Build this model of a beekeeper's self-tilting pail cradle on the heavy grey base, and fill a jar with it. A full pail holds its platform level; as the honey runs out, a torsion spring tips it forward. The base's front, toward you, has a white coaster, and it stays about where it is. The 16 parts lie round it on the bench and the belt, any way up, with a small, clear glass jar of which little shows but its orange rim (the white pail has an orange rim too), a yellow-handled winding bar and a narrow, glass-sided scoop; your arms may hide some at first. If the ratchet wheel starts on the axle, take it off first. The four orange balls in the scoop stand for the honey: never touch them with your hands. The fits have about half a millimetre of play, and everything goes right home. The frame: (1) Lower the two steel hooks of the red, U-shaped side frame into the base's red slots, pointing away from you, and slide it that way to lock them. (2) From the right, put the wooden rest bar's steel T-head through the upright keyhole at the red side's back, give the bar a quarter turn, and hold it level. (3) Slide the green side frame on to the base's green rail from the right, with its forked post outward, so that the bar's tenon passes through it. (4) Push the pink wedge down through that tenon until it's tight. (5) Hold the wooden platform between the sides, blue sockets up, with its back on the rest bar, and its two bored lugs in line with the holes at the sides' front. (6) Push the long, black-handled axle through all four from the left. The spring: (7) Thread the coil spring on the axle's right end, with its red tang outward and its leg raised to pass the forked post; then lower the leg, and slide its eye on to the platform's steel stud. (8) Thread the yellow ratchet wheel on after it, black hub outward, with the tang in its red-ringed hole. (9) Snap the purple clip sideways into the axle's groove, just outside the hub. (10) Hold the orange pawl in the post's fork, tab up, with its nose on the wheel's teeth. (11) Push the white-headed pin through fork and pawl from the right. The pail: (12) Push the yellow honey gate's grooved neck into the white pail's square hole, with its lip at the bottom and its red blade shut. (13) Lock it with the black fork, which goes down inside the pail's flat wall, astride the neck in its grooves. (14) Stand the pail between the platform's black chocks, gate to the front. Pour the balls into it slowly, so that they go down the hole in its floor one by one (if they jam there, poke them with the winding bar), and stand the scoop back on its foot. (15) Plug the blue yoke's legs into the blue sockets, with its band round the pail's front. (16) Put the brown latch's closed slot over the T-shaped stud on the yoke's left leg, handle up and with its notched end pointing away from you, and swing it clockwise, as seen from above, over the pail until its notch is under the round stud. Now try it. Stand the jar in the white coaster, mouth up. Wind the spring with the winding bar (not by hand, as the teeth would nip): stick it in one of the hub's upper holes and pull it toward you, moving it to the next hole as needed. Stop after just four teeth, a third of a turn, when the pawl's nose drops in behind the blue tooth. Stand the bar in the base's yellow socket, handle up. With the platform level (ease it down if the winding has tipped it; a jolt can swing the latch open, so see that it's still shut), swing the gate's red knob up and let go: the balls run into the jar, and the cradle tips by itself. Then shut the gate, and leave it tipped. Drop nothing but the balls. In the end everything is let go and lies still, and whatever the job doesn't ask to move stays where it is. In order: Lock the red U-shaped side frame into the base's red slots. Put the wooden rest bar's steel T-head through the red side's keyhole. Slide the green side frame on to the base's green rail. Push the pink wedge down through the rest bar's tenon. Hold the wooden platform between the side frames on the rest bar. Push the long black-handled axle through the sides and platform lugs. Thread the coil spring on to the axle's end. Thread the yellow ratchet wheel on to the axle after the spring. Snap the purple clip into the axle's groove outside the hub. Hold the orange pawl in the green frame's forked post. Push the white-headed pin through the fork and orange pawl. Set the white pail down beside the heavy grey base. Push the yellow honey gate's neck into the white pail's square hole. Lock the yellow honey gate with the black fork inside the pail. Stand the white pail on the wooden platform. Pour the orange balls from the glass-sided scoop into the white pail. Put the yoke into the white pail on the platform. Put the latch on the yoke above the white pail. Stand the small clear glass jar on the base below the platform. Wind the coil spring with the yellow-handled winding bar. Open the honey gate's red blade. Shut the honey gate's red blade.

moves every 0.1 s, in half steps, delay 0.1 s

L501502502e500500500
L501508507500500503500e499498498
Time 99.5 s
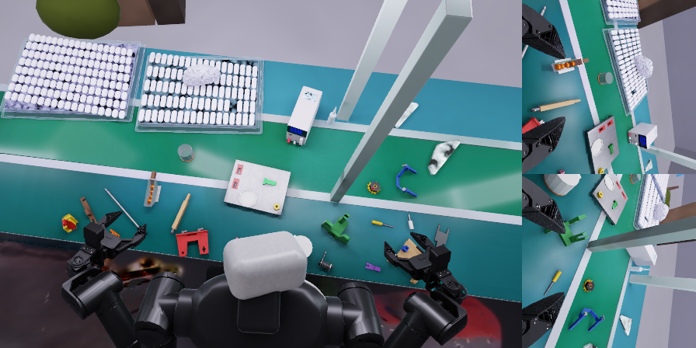C570 R612792303473560576595501532093e571771196 L390790316533557575591502458093e420773204

L501518514502500506500e498496494
L504526520502502509500e497494493
L509536524502502509500e495492491
L514542530503502510500e494490489
L522548531503502510500e494488487
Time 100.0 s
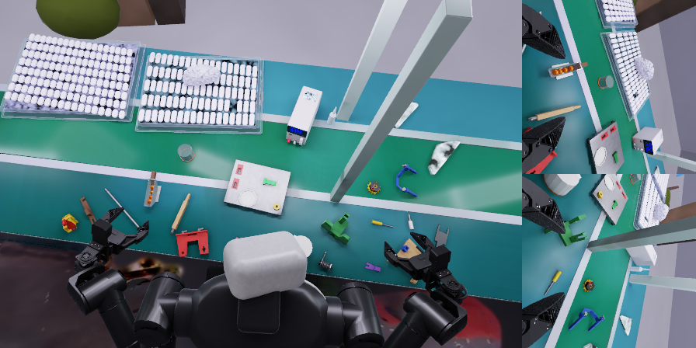C570 R612792303473560576595501532093e571771196 L390795321529557577590510459093e419771202

L529550533504502512500e495486484
L536554532507502512500e493484482
L545558530509502511500e494484479
L556560524511500507500e494482479
L564558518511500504500e494480479
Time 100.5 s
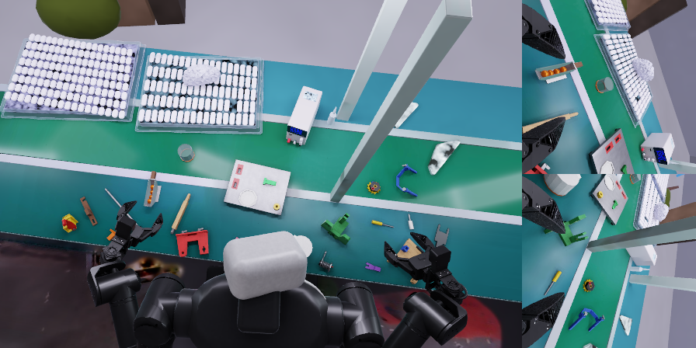C570 R612792303473560576595501532093e571771196 L397806330522553582589524461093e418768198

L572556509511498501500e495480478
L578552501513496500500e494478477
L584550489513496497500e494476477
L585548475511494494500e494474477
L584542463511490491500e495474475
